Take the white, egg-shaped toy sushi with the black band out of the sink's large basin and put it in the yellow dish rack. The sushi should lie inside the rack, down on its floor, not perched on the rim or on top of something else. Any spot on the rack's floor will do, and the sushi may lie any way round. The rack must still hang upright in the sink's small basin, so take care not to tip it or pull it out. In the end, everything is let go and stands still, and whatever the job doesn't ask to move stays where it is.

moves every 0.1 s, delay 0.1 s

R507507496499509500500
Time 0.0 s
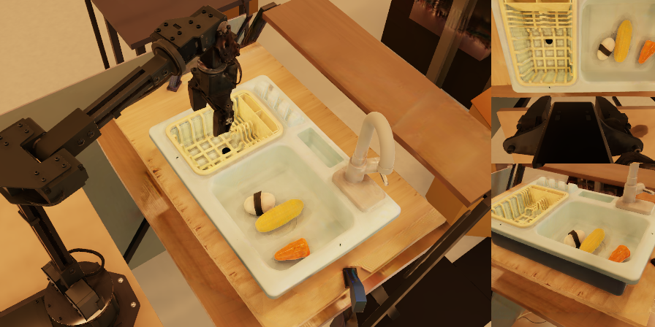C552 R483642382494600494445502584056

R513513493499517500500
R523523488498530500500
R530531484497540501500
R533537482497546502500
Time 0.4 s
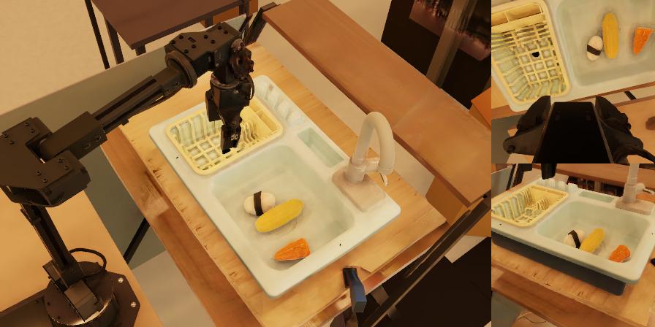C552 R489648378493600494473504596056

R533539481497549501500
R527537484497543502500
R521535487498538502500
R513528494499529501500
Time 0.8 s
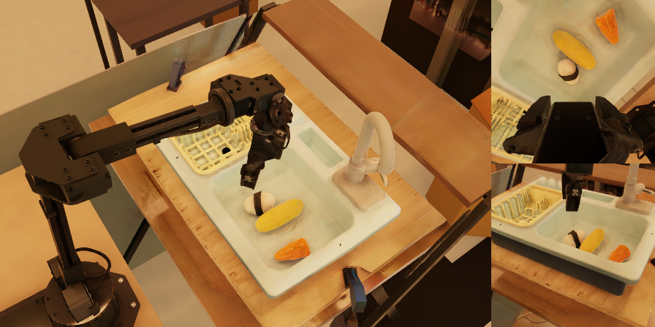C552 R501662371489599494537509592056

R505521497499520502500
R501510501500510501500
R500504502501503501500
R500501503
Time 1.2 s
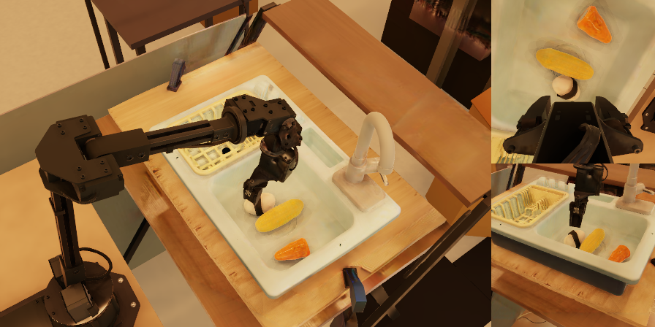C552 R503669369487599495557511581056

R500501503
R500500502
R500500502
R501500502
hold
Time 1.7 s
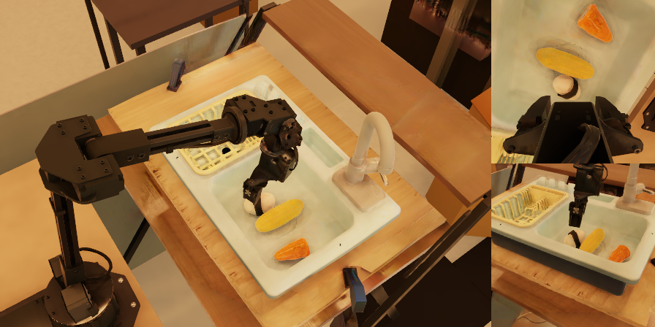C552 R503669370487599496558511581056

hold
hold
hold
R500510502
R500521503
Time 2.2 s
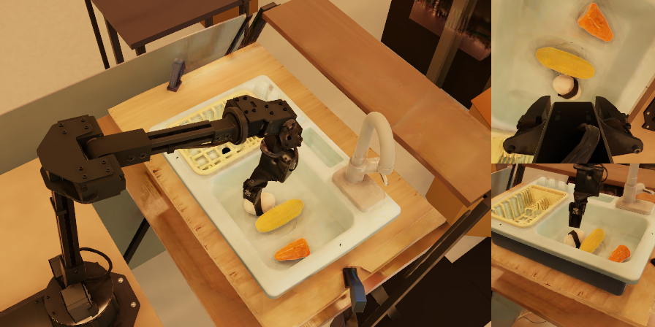C552 R504670370487599496558510581056

R498527502
R495530501
R494524500
R495519500
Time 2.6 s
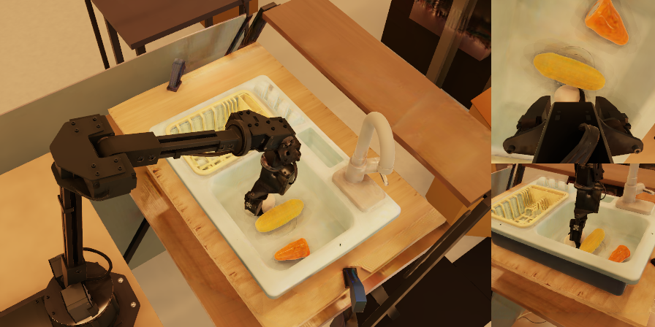C552 R504680370488599497559510580056

R496512501
R496509501
R497504502500499500460
R498502501500499500460
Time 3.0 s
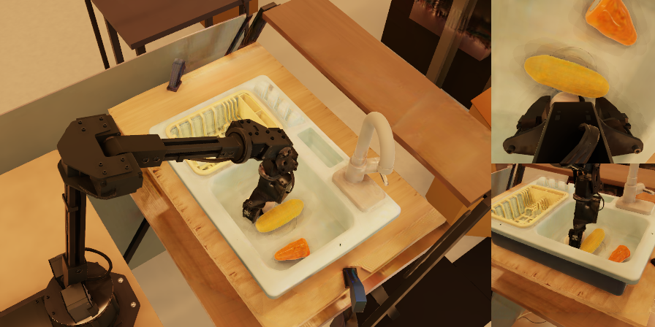C552 R503684370487599497559510580049

R498500501500499500460
R498500501500499501465
R498501501500499500465
R498500501500499500466
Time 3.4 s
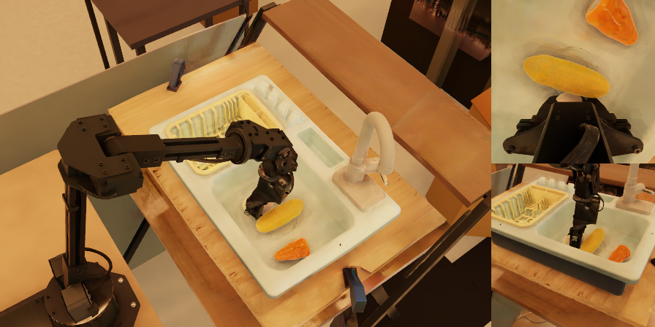C552 R503685370487599497559510580035

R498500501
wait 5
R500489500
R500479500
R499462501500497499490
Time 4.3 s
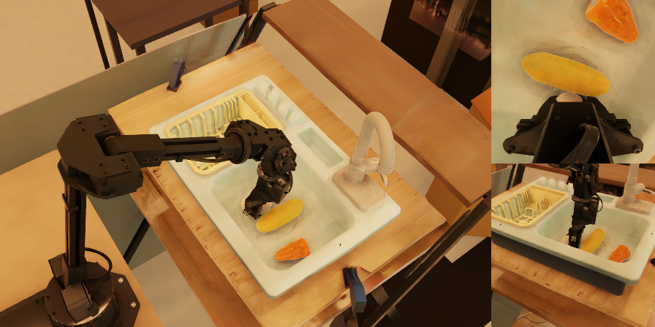C552 R502684370486599496559511580035

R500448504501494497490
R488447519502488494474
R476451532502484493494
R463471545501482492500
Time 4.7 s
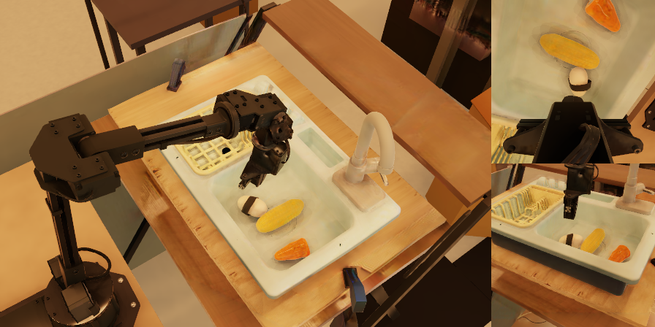C552 R499667375488599497551509585000

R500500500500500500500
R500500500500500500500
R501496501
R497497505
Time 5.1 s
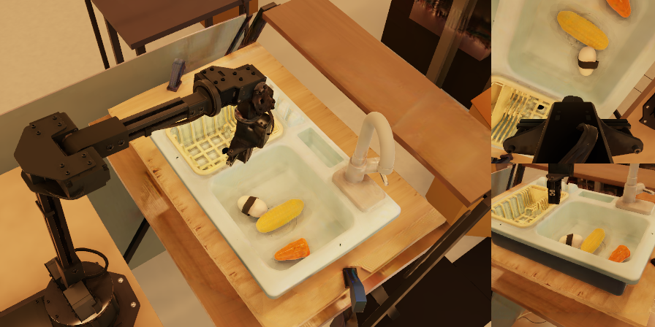C552 R495662381492600497544507589000

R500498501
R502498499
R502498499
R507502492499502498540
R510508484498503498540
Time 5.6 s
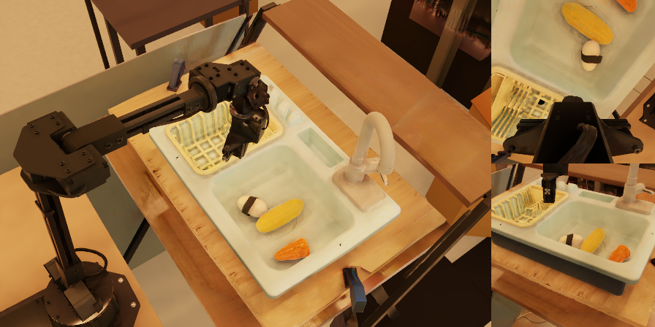C552 R493663382492600497543507590006

R514513476497504497540
R518515470496506497524
R516512475496505497511
R511510482497503498500
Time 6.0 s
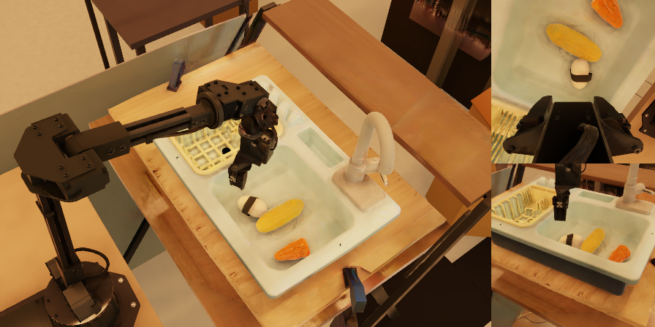C552 R498668374495600493549509587053

R506506490
R503502495
R502501497
R502501497
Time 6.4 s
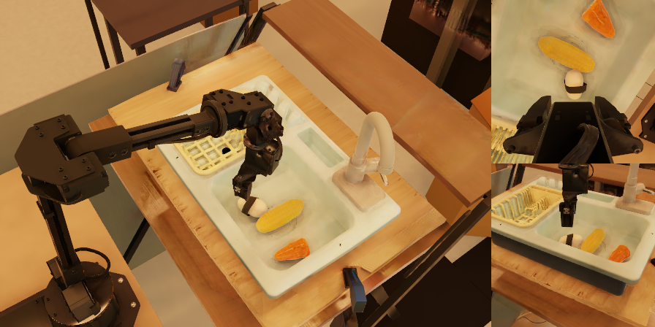C552 R500669371496600492551509586055

R502501497
R502501497
R501500498
hold
hold
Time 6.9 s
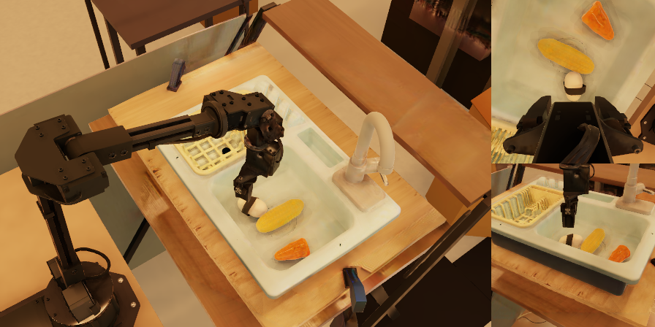C552 R500669371496600491550509586055

hold
R501511499
R501522498
R499529496
R498532496
R498527497
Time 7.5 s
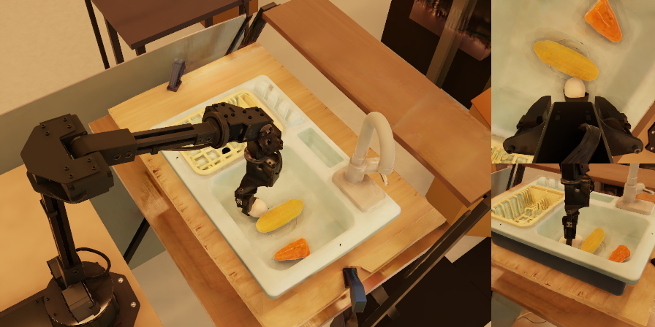C552 R500677370498600492550508586055

R498522498
R499515499
R499511498
R500505499499501501460
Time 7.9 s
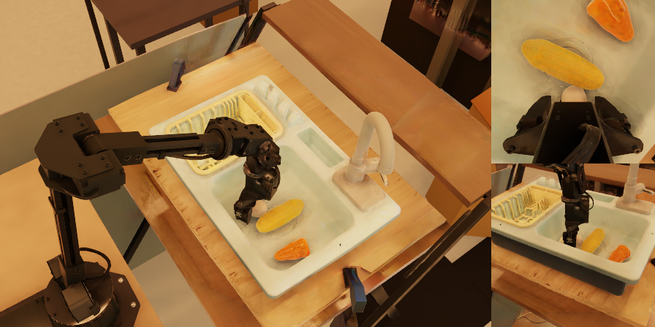C552 R500684369497600492550508586055

R500502499499500500460
R499502500500500500460
R499502500500501501478
R499501500500501501479
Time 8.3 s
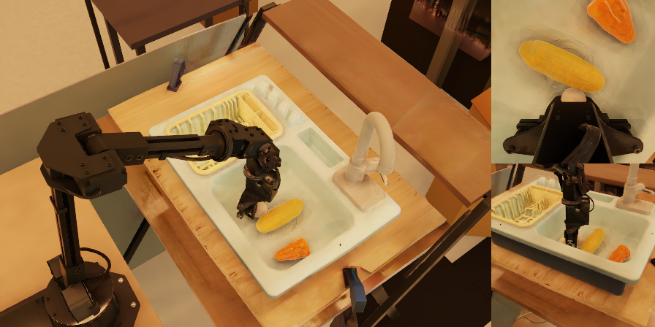C552 R500685369497600491550509586022

R499501500500500501479
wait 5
R500489500
R500478500
R499461501
R500446504502500497490
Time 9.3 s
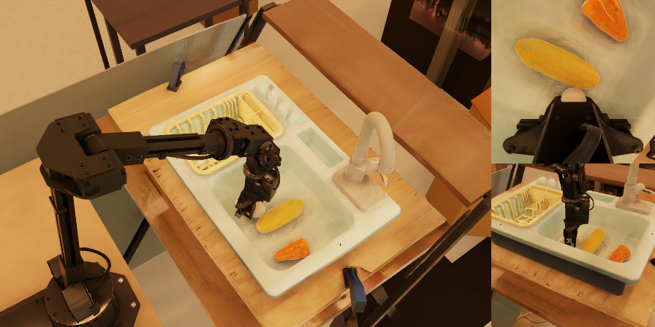C552 R499682368494599489550512586022

R490444521504500495490
R479448537504500495490
R467469553504498497490
R461487563505497497490
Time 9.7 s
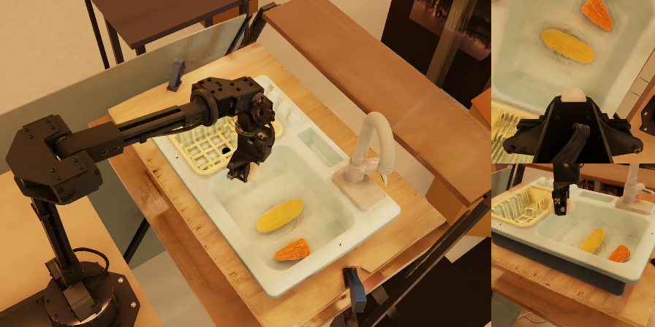C552 R496664377499600492553508585022

R463511555504496498490
R468528547503496499490
R480537530
R488541514
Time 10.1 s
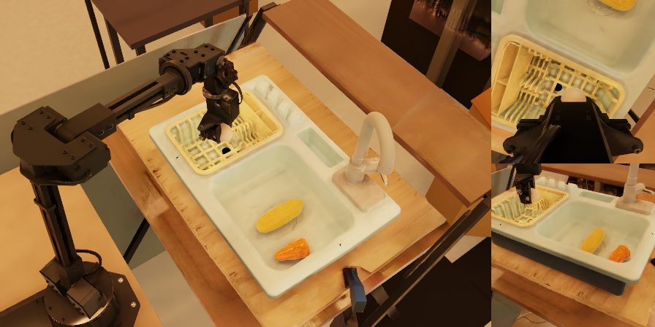C552 R485667396503600497551501586022

R493534505
R496526502
R497516502
R497510503
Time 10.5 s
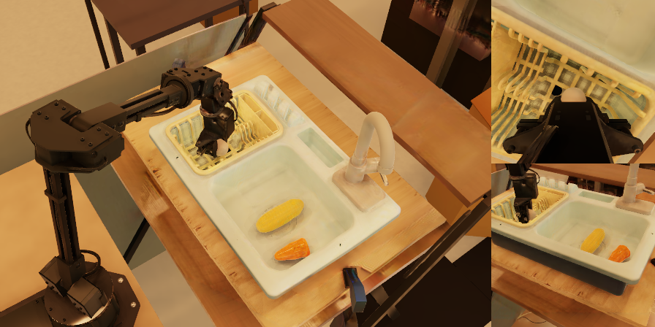C552 R483680398502600497549502587022

R498505502
R497502502
R497500502
R498500503
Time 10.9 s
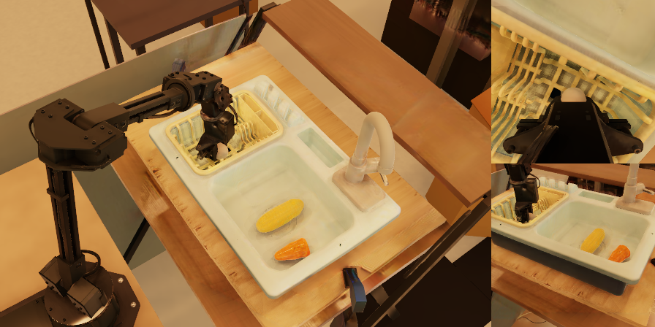C552 R483682398502600496549502587022

R497500503
R497500503
R498500502
hold
hold
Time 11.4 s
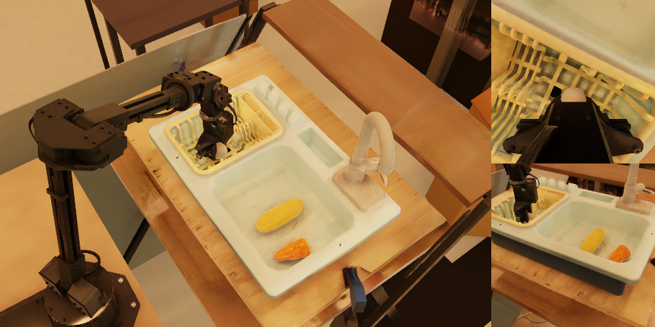C552 R483682398502600497550502587022

hold
R500499500500500499527
R500499500500500499527
R500498500500500500521
R500496500
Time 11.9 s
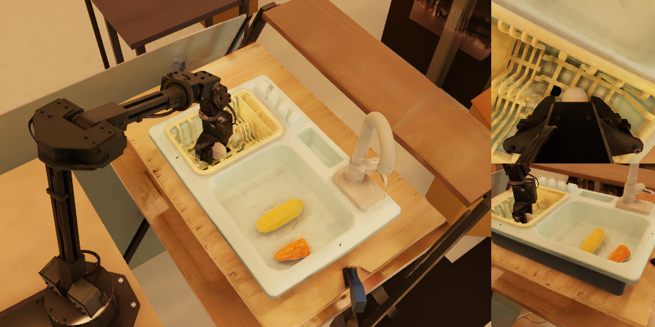C552 R483682398502600497550502586046

R501484500
R501473500
R500460500
R501450501
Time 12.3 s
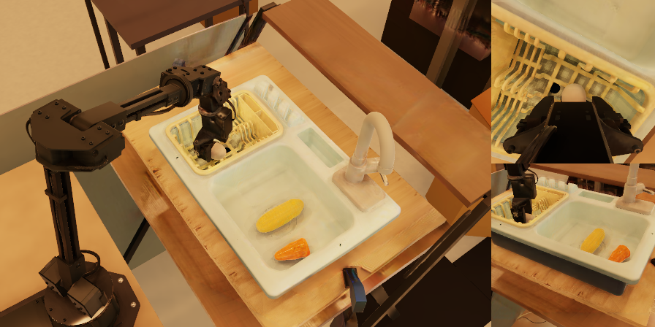C552 R482677398501600495550504586048

R500455501
R500463501
R500479499
R500490499
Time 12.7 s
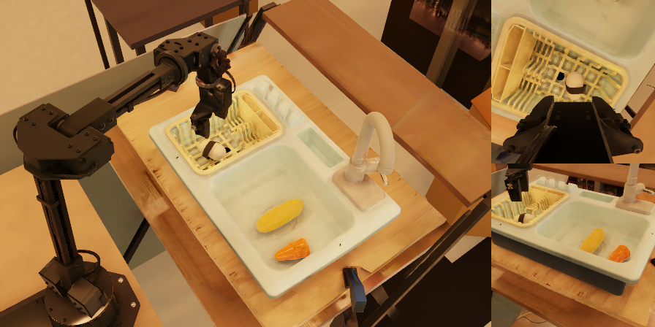C552 R483663399501600496551502586048

R500496498
R500496499
R500496498
R500495498
R500496499
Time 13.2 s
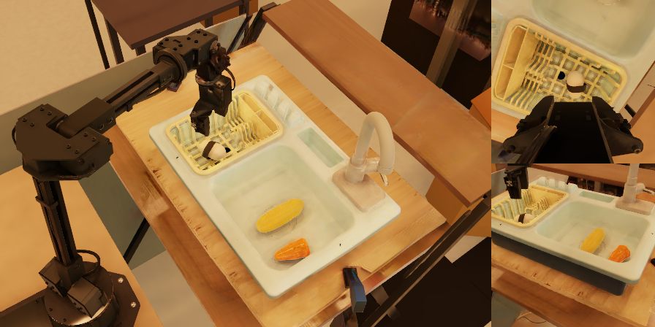C552 R483662399501600497551502586048

R500497500
hold
hold
hold
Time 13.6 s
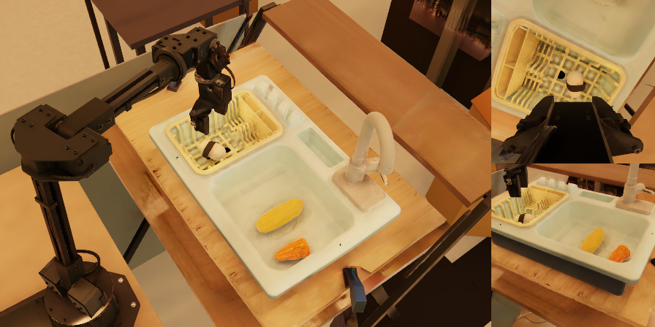C552 R483661399502600497551502586048

hold
hold
hold
hold
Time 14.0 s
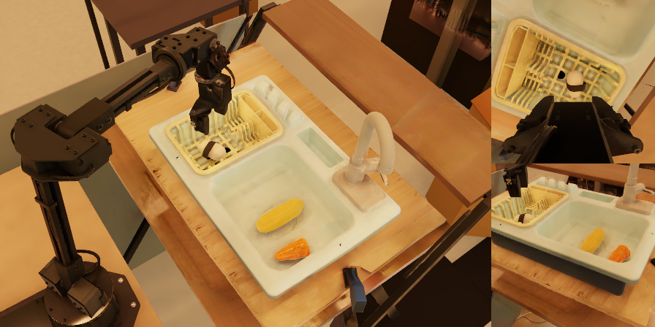C552 R482661399502600497551502586048

hold
hold
hold
hold
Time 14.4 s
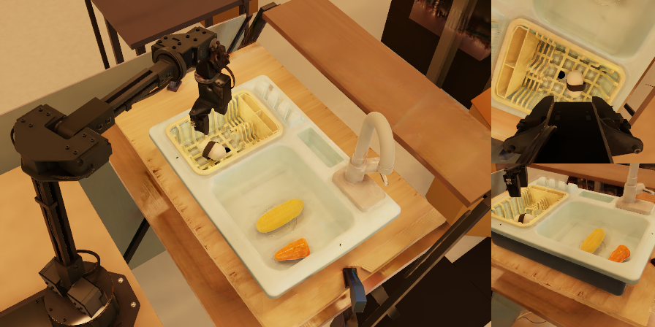C552 R482661399502600497551502586048

hold
hold
hold
hold
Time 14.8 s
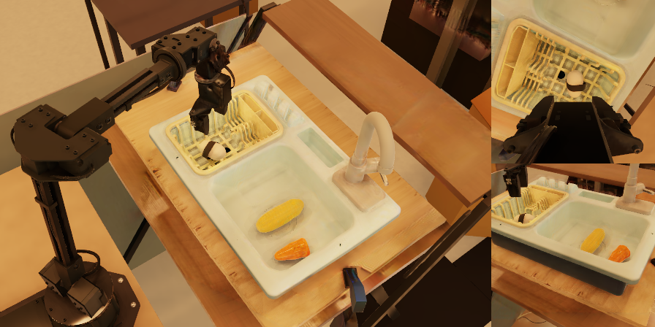C552 R482661399502600497551502586048

done
